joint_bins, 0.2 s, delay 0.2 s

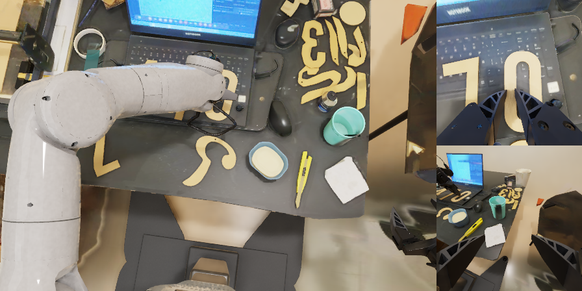R joints 4 51 -30 -120 51 8 33, 256 -429 179, 76 27 -58, 34 -94 1, 89. L joints 170 83 -126 -74 -163 16 29, 517 59 46, 29 -4 -96, -12 -99 0, 24. Camera 157 -7 998, 22 3 -97, 14 -99 0

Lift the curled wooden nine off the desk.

128 128 128 128 128 128 128 253 121 126 127 124 126 132 130 133
